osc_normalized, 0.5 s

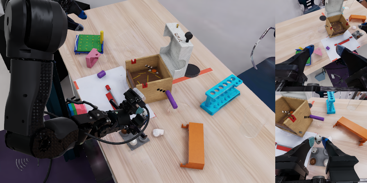R 238 -153 80, 83 24 -50, 24 -97 -6, 22. L 172 211 219, 74 -37 -57, -44 -90 0, 66. Camera -18 -644 771, 29 62 -73, 91 -43 0

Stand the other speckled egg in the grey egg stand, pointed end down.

[-0.083, -0.122, -0.128, -0.016, -0.085, -0.002, 0.60, 0.000, 0.000, 0.000, 0.000, 0.000, 0.000, -0.42]
